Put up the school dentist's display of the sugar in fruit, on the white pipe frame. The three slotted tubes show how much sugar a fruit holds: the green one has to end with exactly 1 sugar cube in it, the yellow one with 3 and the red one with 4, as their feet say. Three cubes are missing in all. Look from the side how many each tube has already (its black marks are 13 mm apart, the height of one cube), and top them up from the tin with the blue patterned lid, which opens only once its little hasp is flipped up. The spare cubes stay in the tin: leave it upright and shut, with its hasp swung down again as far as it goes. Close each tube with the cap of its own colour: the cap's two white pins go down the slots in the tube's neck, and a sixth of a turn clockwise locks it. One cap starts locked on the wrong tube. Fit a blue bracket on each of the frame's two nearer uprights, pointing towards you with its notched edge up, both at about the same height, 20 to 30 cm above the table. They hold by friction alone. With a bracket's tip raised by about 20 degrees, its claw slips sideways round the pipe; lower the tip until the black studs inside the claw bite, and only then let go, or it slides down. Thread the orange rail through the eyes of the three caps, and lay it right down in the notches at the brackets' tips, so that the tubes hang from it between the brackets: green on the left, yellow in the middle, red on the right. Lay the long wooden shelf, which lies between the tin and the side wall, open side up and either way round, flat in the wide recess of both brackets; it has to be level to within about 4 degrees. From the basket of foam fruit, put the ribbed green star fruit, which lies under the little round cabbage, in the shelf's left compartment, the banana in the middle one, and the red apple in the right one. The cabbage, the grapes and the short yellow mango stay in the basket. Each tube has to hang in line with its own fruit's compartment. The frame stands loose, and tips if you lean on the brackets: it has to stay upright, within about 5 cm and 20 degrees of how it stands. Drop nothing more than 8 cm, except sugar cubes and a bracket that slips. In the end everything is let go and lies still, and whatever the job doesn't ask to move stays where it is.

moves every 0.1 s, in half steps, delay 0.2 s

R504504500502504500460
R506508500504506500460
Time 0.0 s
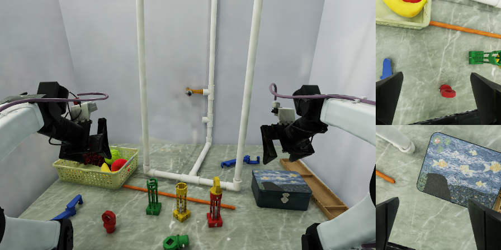C521 R574585398480574564597505523089 L431580391524567571597479487089

R515528487508514498460
R523542477512522497479
R528552467516526495484
R530550464518528495494
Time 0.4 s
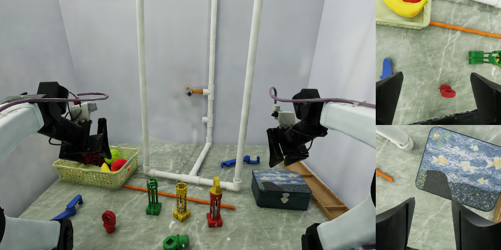C521 R574589395482575563598506521041 L431580391524567571597479487089

R531546470516528495500
R531546472516528497500
R529542479514526497500
R527540481512524497500
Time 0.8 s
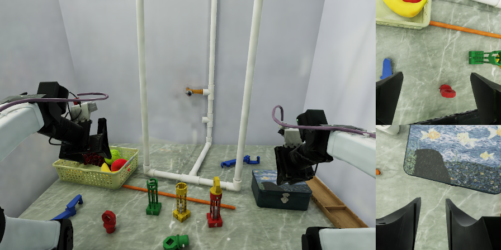C521 R577600386491573567599503510030 L431580391524567571597479487089

R523528489512520497500
R522524497512518497500
R518520503512518497500
R516518505510516498500
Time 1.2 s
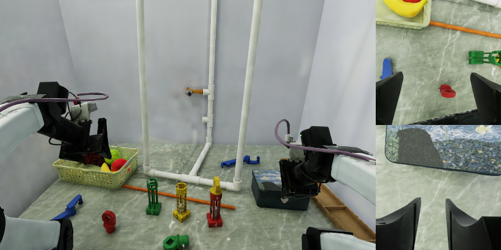C521 R580607381498572570600502501030 L431580391524567571597479487089

R514512507510514498500
R512510509510512498500
R510504509510510498500
R507504512510508498500
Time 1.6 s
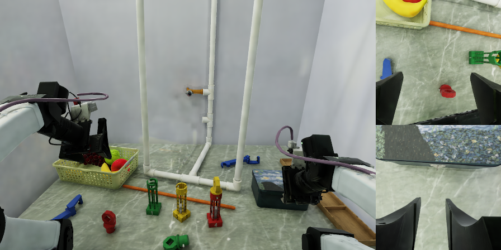C521 R582611380503570571600501495030 L431580391524567571597479487089

R503506512508506498500
R501508512506504498500
R500502510506502500500
R503496512506502500500
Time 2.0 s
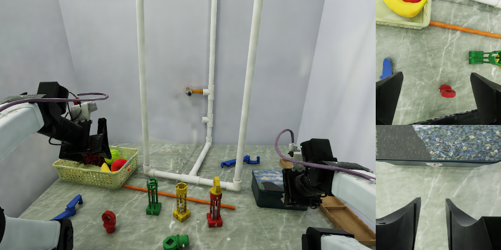C521 R582613380505570571600500493030 L431580391524567571597479487089

R503494512506502500500
R503496512506502500500
R503496512506502500500
R502496510506502500500
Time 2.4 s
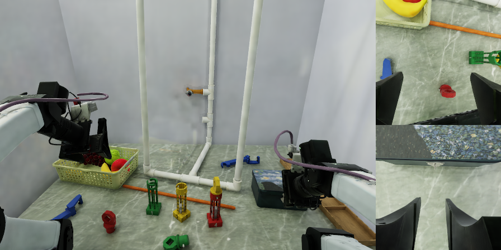C521 R582613380505570571600500493030 L431580391524567571597479487089

R502498506
hold
hold
hold
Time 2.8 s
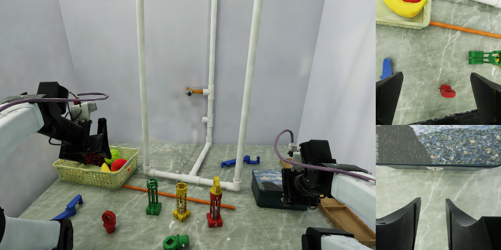C521 R582612381505568573600501493030 L431580391524567571597479487089

hold
hold
R500508506506500500500
R501514512512502497500
R503524526524502497500
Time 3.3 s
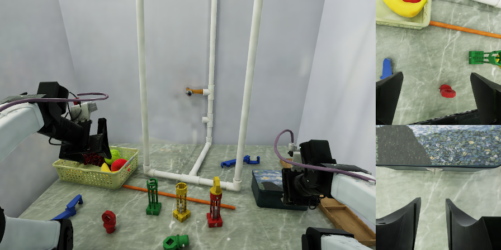C521 R582613381505568573600500492030 L431580391524567571597479487089

R504520536534502496500
R504506538532502496500
R502494542534502496500
R502484546534502496500
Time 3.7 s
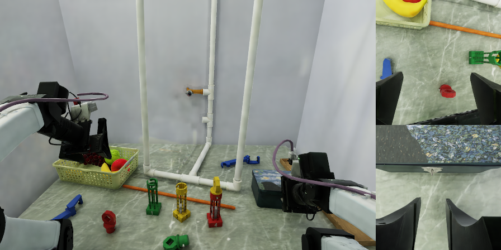C521 R583621382507562578600500491030 L431580391524567571597479487089

R502488540530500499500
R502488536522500499500
R502482534518500499500
R500482534514498499500
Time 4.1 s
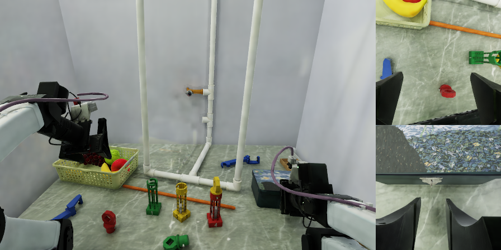C521 R583622386509554584599500490030 L431580391524567571597479487089

R501484530510500500500
R501486528510500500500
R501486524508498500500
R501482520510500500500
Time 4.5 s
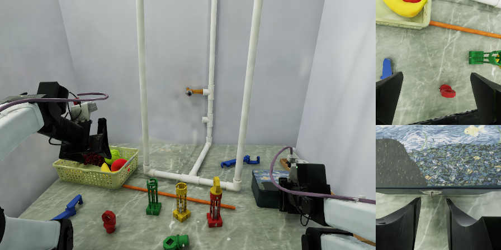C521 R583622390509551585599500490030 L431580391524567571597479487089

R501482516508500500500
R499484512508498500500
R500488510
R500490508
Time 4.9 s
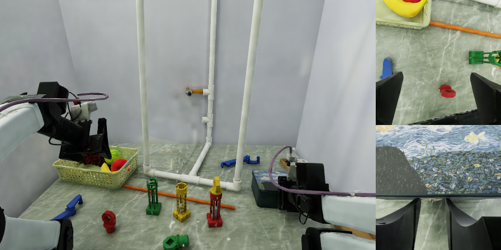C521 R583621392509549586599500490030 L431580391524567571597479487089

R498490508
R498490506
R498492504
R498494504
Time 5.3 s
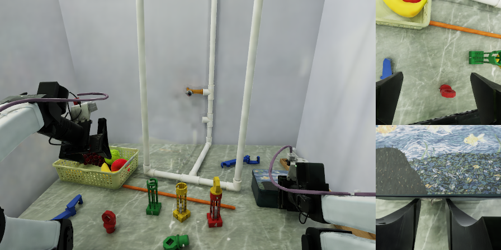C521 R583621392509549587599500490030 L431580391524567571597479487089

R498494502
R500496502
R500496502
hold
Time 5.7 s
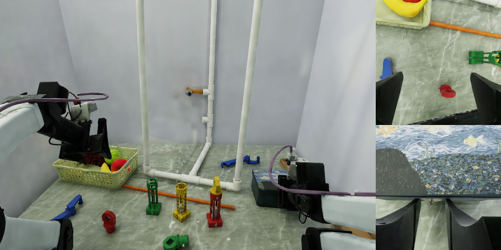C521 R583620392509548587599500490030 L431580391524567571597479487089

R500498504
R500496506
R500496508
R500496508
R500494508
R502494506
R502492506
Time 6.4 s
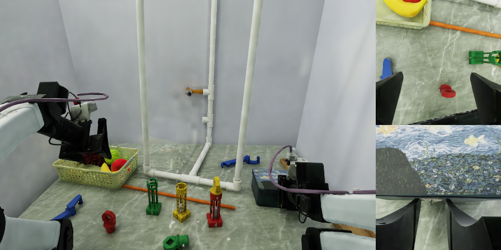C521 R583621393509548587600500490030 L431580391524567571597479487089

R502492506
R500492506
R500492506
R500492504
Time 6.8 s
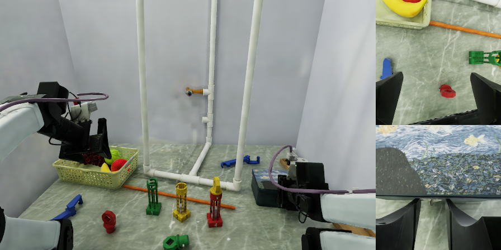C521 R583621393508548587600500490030 L431580391524567571597479487089

R500492504
R500494504
hold
hold
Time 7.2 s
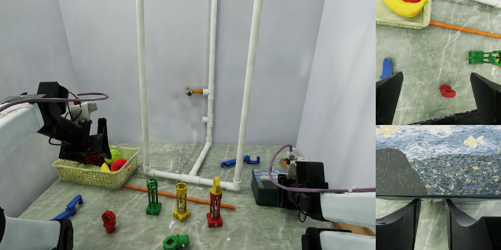C521 R583620394508548587600500490030 L431580391524567571597479487089

R500500500500500498488
R500500500500500500488
R500500500500500500492
R502500500500500500495
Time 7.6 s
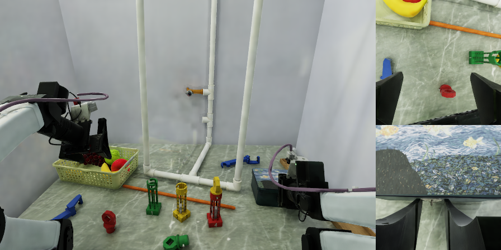C521 R583620394508548588600500490023 L431580391524567571597479487089

R500500500500500500495
R500500500500500500495
R500500500500500500505
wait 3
R498500498492500500500
R498502498484500501500
R500502496470500503500
R502508490462500504500
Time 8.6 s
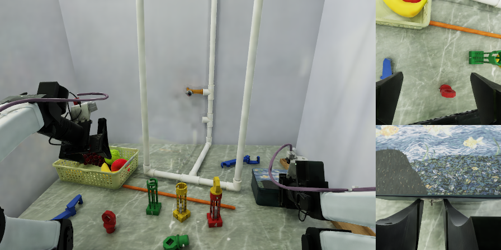C521 R584619394508549587600500490023 L431580391524567571597479487089

R499514482454500504500
R497522474450500506500
R498524468448500507500
R498522468446500507500
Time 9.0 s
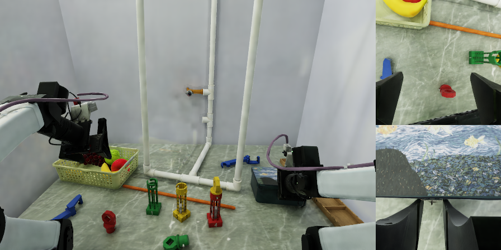C521 R584618396507563577600500490023 L431580391524567571597479487089

R498524466450502506500
R498522464456502504500
R498520464468502504500
R498518466478502503500
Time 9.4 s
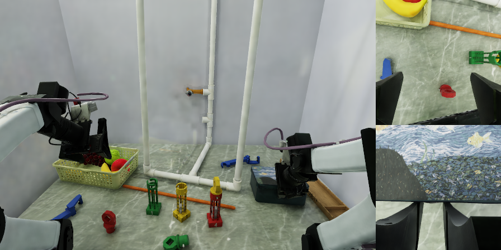C521 R583618396506576565600500491023 L431580391524567571597479487089

R499516470484502503500
R499516472486502503500
R499516472486502503500
R499516474486502503500
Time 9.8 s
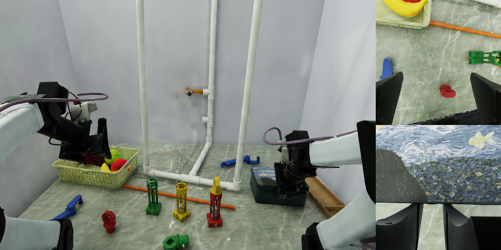C521 R583618395505580560600500491023 L431580391524567571597479487089

R499514476488502503500
R501512480490502502500
R501508486494502500500
R502506492
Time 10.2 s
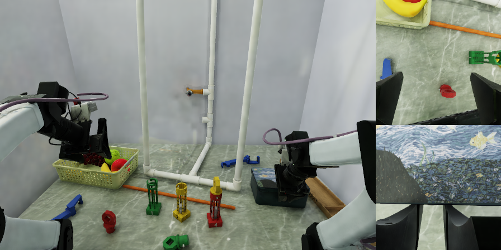C521 R583619393505582557600500491023 L431580391524567571597479487089

R500506494
R500506494
R500506494
R500506494
R500504494
R500504494
R500504494
R500504494
R500504494
R500504494
R500504494
R500504494
R500504494
R500504494
R500504494
R500504494498500500514
R500504496498500500510
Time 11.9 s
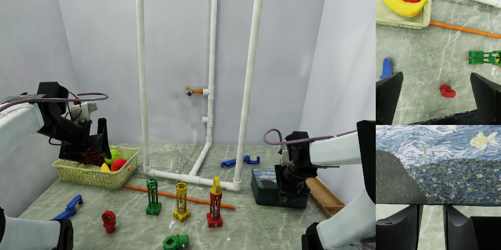C521 R583620392505582556600501491023 L431580391524567571597479487089

R500502498500500500508
R501492516508500500500
R501486526512500499500
R501486526512500499500
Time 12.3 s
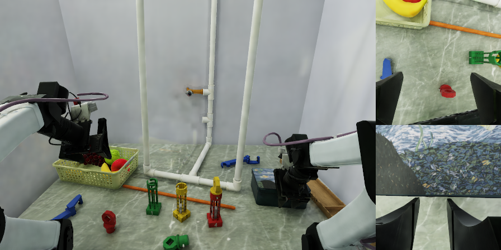C521 R583622388504586551600501490033 L431580391524567571597479487089

R501488524512500499500
R501488520514500499500
R501492514516500499500
R500494508526500497500
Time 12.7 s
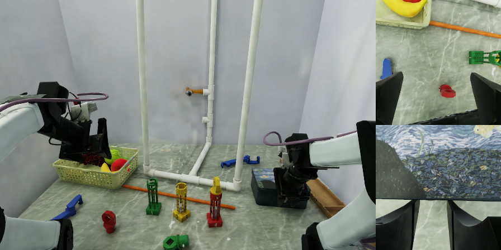C521 R583621390505584554600501490033 L431580391524567571597479487089

R500494504536500496500
R500492504544500496500
R501488512550500494500
R501486516552500493500
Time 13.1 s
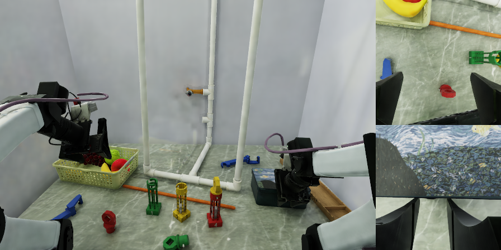C521 R583622389506576565600501490033 L431580391524567571597479487089

R501484518552502493500
R501482518546500494500
R501480520540500496500
R501480518526500497500
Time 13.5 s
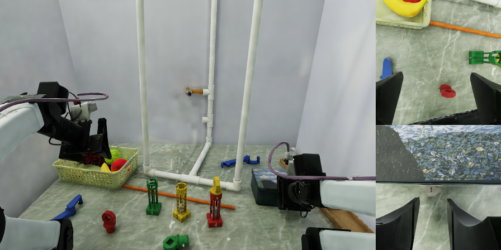C521 R583623389508559581600500490033 L431580391524567571597479487089

R501482516516500497500
R501484512510500498500
R500490508506500498500
R500496504
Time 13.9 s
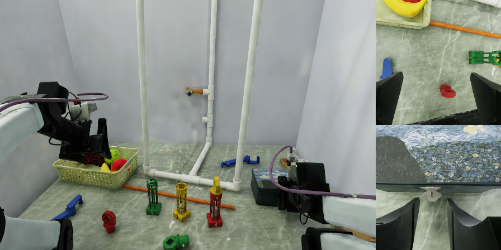C521 R583621391509550586599500490033 L431580391524567571597479487089

hold
hold
hold
R500502498498500500483
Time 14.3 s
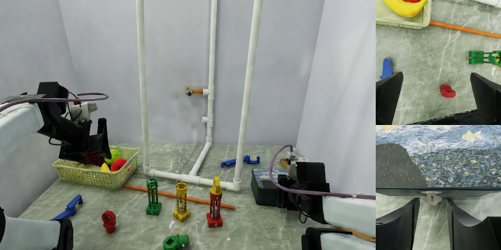C521 R583619392509548587599500490033 L431580391524567571597479487089

R500502498498500500483
R500502498500500500488
R500502498500500500494
R498502498498500500494
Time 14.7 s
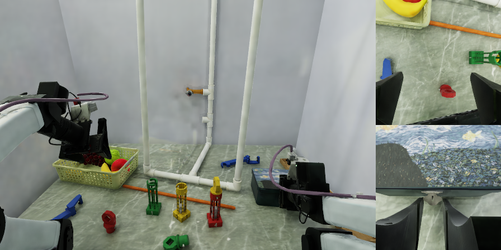C521 R583619392509548587599500490023 L431580391524567571597479487089

R500502498498500500494
R500502498498500500504
hold
hold
hold
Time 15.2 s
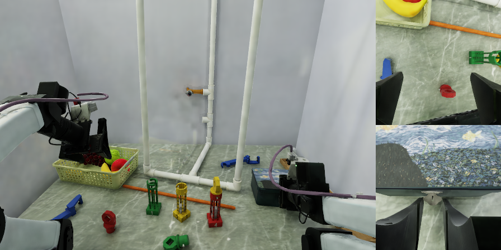C521 R583619392509548587599500489023 L431580391524567571597479487089

R500502498490500500500
R500500496482500503500
R498498496468500504500
R498498494458500506500
R498496494454498506500
R498494490452498506500
R497488488452498506500
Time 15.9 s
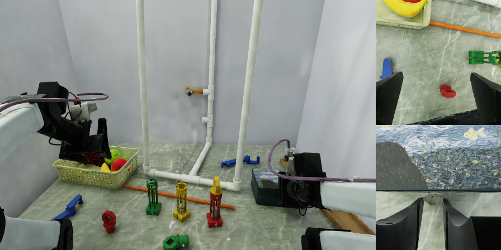C521 R583619392509560580599500489023 L431580391524567571597479487089

R497488484450498506500
R499476484450500506500
R499468484450500508500
R499452488450500508500
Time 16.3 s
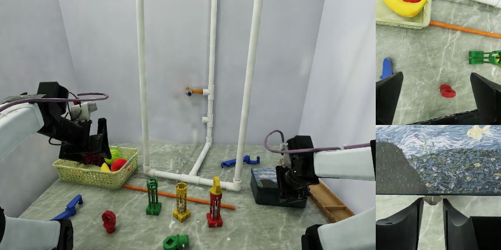C521 R583618391507579560599499490023 L431580391524567571597479487089

R500440492450500508500
R500430498452500508500
R500426500454500508500
R502426502456500508500
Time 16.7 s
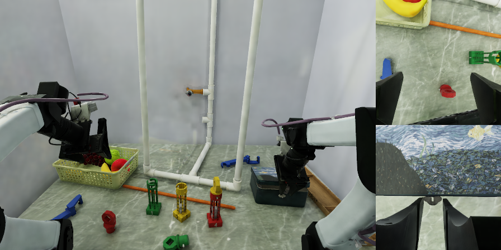C521 R583611393505590543599500490023 L431580391524567571597479487089

R502428504458500506500
R503432512458500506500
R505436516458500506500
R505444520458500508500
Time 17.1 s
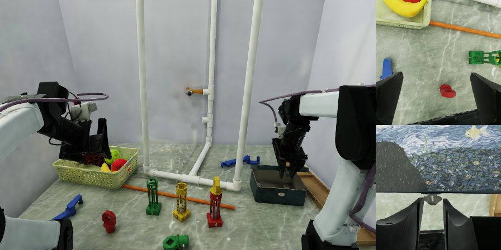C521 R584598399503597525599500490023 L431580391524567571597479487089

R505450520458500508500
R504462506464500508500
R502472494468500506500
R501482478476500505500
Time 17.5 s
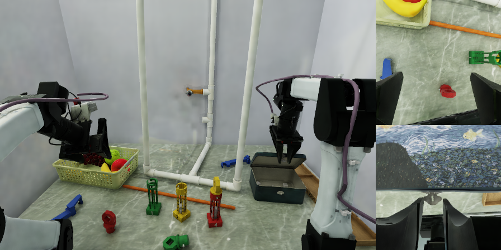C521 R584591407502599512599500489023 L431580391524567571597479487089

R501484474482500505500
R501488474488500505500
R501488478490500504500
R501490482492500504500
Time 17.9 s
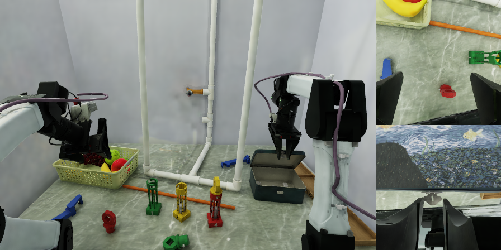C521 R584589408501600504599500489023 L431580391524567571597479487089

R501490484494500504500
R501492488494500504500
R500494492
R498496496
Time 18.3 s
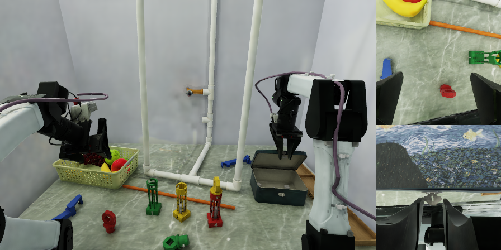C521 R585588406500600502599500489023 L431580391524567571597479487089

R496500498
R496502500
R496502502
R496502502
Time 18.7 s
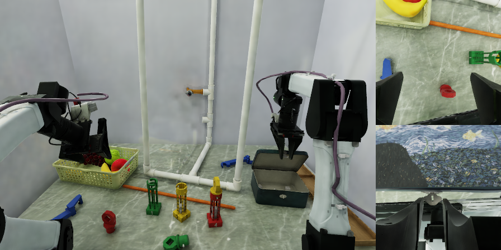C521 R585588406499600501599501489023 L431580391524567571597479487089

R496502502
R496502502
R496502502
R496502502
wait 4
R500502502502500500514
R500502502502500500510
R502500500500500498507
R506500498
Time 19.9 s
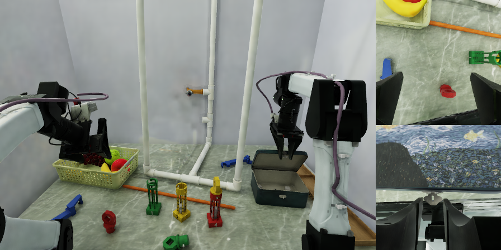C521 R584588406498600500599502489029 L431580391524567571597479487089

R508500498
R508500498
R506500498
R506500498
R506500498
R504496490
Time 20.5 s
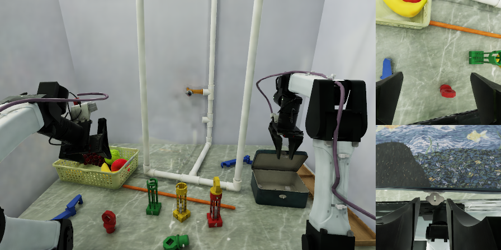C521 R584588406497600500599503489032 L431580391524567571597479487089

R501490484502500498500
R503484478512500497500
R505478472520498497500
R517474479540498496500
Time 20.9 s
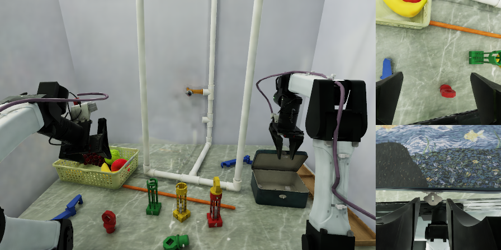C521 R585588405498600500599502489032 L431580391524567571597479487089

R530474495556496493500
R544484504564496493500
R553490515566496491500
R551494524566496491500
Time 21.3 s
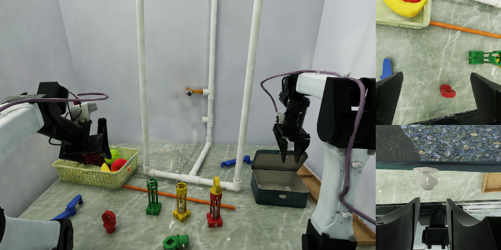C521 R587587398500599515599501489032 L431580391524567571597479487089

R546492530568494493500
R538488536568492493500
R530482541570492493500
R522476547572490490500
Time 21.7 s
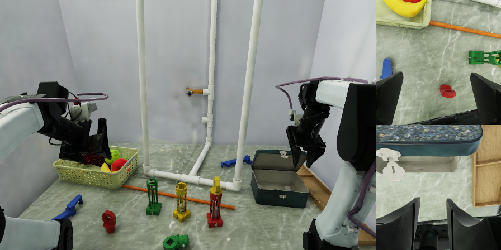C521 R595589395505592538599500487032 L431580391524567571597479487089

R518474549574490490500
R519472553574490490500
R519468557574490490500
R521466563574488488500
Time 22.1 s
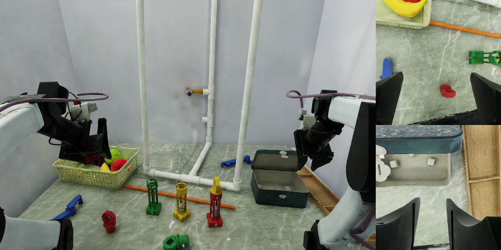C521 R598591396508581558599500487032 L431580391524567571597479487089

R521466567575488486500
R527464569577488484500
R530460571579488482500
R533458570579488480500
